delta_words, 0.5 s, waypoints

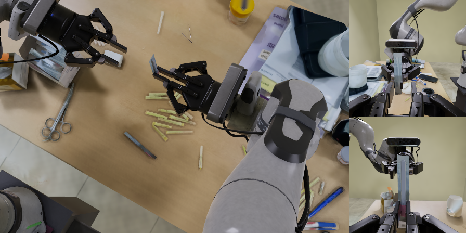R -30 826 263, -89 5 45, 45 -1 89, 12. L -121 787 292, 88 10 -46, -46 -1 -89, 31. Camera 1095, 0 98 20, 100 0 0

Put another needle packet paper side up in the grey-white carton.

R right 2 up 21 away 1 tipaway 1 ccw 1 tipleft 3 close 12 L right 33 up 12 tipnear 2 ccw 2 tipright 6 open 1
